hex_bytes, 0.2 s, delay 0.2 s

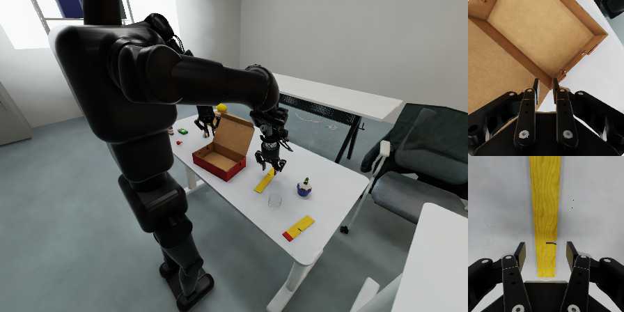R 174 558 671, 13 97 19, -82 0 57, 55. L -115 467 855, 16 98 -7, -99 16 -4, 23. Camera 602, 1 58 82, 100 -1 0

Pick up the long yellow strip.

80A8018D27E680E7E95C987A7AD7ED82F8BD655B86
